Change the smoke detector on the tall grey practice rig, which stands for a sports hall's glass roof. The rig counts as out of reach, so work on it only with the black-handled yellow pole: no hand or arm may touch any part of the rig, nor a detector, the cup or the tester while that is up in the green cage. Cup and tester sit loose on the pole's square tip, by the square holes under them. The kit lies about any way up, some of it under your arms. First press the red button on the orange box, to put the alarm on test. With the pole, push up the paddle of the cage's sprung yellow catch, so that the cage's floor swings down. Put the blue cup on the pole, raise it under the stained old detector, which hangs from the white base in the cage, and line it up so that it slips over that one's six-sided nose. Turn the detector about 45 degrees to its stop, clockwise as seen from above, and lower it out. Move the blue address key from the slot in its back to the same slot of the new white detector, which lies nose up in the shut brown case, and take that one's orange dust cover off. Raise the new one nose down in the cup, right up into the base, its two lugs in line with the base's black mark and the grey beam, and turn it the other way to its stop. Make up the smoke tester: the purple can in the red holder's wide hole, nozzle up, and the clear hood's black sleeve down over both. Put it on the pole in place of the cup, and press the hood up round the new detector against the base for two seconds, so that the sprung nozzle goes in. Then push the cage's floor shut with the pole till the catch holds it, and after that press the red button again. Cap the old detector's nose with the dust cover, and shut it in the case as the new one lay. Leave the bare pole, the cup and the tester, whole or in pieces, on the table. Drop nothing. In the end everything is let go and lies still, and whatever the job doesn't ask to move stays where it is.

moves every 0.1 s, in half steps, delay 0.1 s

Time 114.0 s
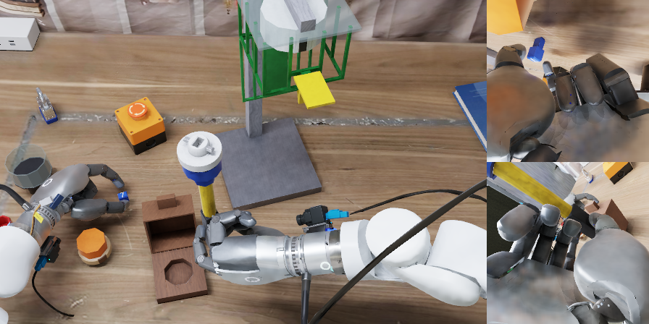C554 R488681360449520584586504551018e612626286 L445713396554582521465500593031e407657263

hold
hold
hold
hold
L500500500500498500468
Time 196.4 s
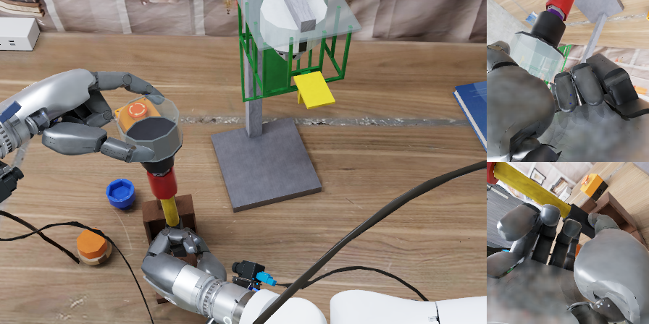C554 R474688360491517598599508508017e595635298 L472628360571570496506500600069e385636252

L500514500
L500514500
L500514500
L499516498
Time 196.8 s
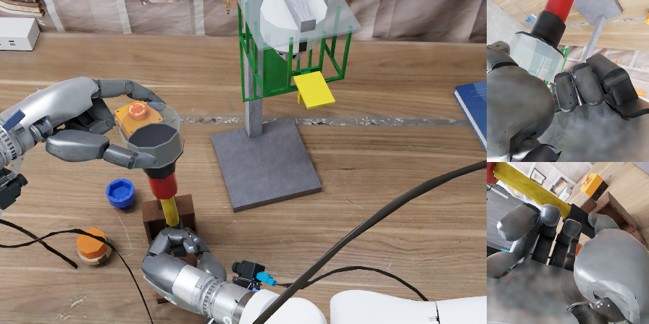C554 R474688360491517598599508508017e595635298 L472630360571570496506500600069e386636251

L500516500
L500518500
L502518499
L500510500
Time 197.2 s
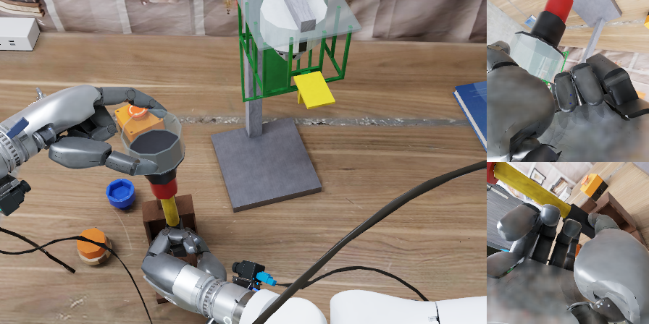C554 R474688360491517598599508508017e595635298 L472634360571570496506500600069e386637250

L500504500
hold
hold
hold
L500502500499500498526
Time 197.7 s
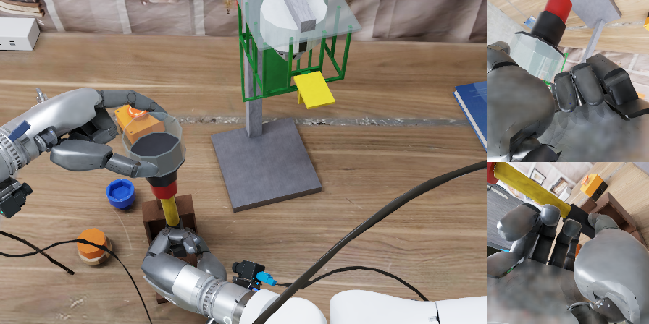C554 R474688360491517598599508508017e595635298 L472635360571570496506500600069e386637250

L500502500499500498526
L499500498499500498515
L499500498
L479480501
